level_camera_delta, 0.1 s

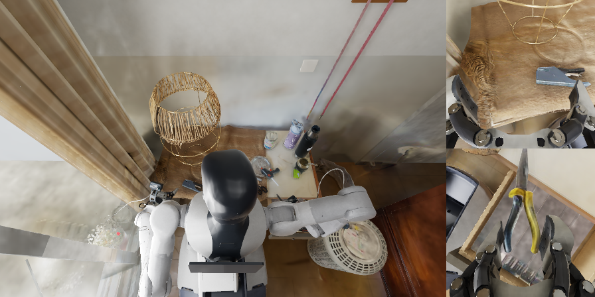R 380 1294 329, -35 76 56, 84 -1 54, 49. L -341 1198 447, 27 29 92, 96 0 -28, 126. Camera 1348, -1 86 50, 100 1 0

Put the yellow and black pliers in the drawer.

R531512477498503499457
